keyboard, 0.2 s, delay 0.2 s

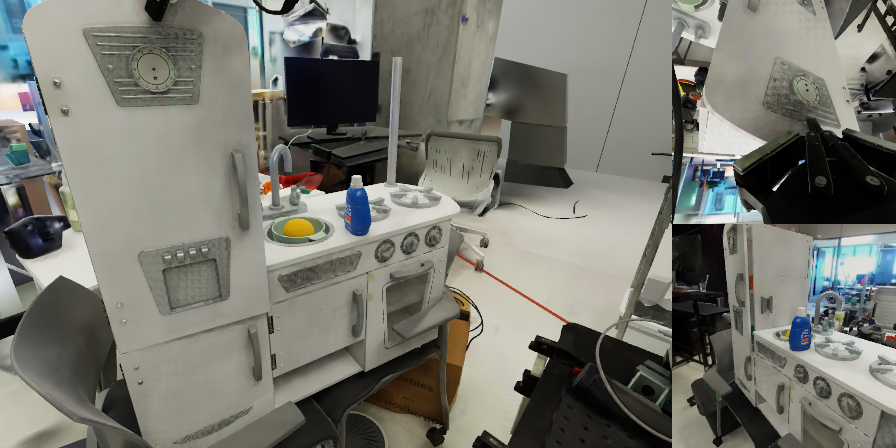R -216 -62 511, -61 72 33, -48 -1 -88, 0. Camera 606, 0 40 92, 100 0 0

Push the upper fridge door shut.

> w3
